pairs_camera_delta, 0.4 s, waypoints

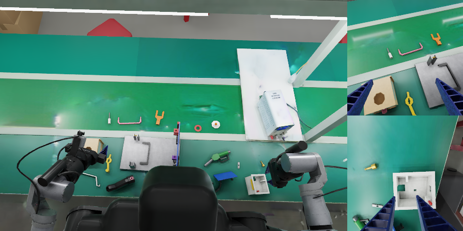R 433 285 1119, -1 41 91, 10 91 -40, 36. L -333 119 1036, 24 -46 86, 95 28 -11, 103. Camera 1227, 1 -41 -91

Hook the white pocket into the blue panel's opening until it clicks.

R: position x=-1 y=+34 z=+64 rotation rx=-0.5 ry=+0.2 rz=+0.1 grip=-19
